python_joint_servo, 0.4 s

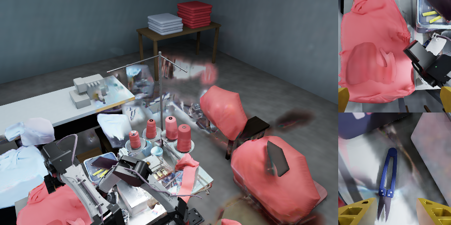R joints 42 132 77 -27 31 67, 368 53 66, 44 -28 -85, -47 -88 5, 38. L joints 13 76 97 -83 7 12, 273 213 442, 49 0 -87, 0 -100 0, 94. Camera -460 208 1226, 67 -44 -59, -55 -83 0
right.servo_j([0.739, 2.302, 1.351, -0.466, 0.537, 1.169])
right.gripper.move(0.038)
left.servo_j([0.228, 1.319, 1.696, -1.448, 0.124, 0.204])
left.gripper.move(0.094)

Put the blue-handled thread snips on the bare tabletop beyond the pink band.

right.servo_j([0.743, 2.309, 1.380, -0.458, 0.567, 1.196])
right.gripper.move(0.037)
